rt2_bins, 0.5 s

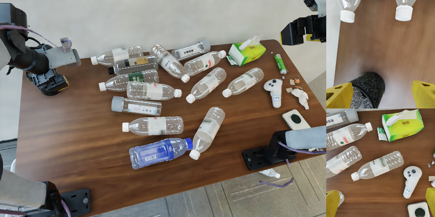R 274 -406 302, 47 1 -88, 0 -100 -1, 94. L 370 297 149, 32 -30 -90, -94 -22 -27, 62. Camera -59 136 671, 42 -21 -88, -24 -96 12

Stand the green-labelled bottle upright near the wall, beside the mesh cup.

0 128 128 128 128 128 128 0 123 88 112 120 136 104 88
